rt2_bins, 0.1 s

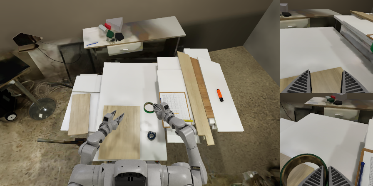R 537 -158 207, 75 37 -55, 44 -90 0, 7. L 469 110 204, 81 -35 -47, -35 -93 9, 58. Camera -107 -20 1351, 55 -2 -83, 0 -100 2

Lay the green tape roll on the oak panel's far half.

0 130 145 122 127 128 131 255 137 118 128 132 128 119 152
